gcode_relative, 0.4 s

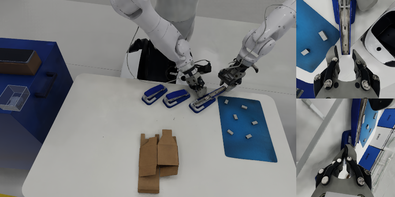R 364 148 19, 53 57 -63, 42 47 78, 0. L 312 260 29, 20 -27 -94, -80 -60 0, 37. Camera 926 -90 729, -59 -2 -81, -7 100 3

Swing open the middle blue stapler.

T1 G91 G1 X-13.8 Y-14.4 Z16.0 A-0.1 B0.4 C-0.6 S0.0
T2 G91 G1 X5.3 Y-21.2 Z34.9 A2.2 B1.6 C-0.5 S37.3
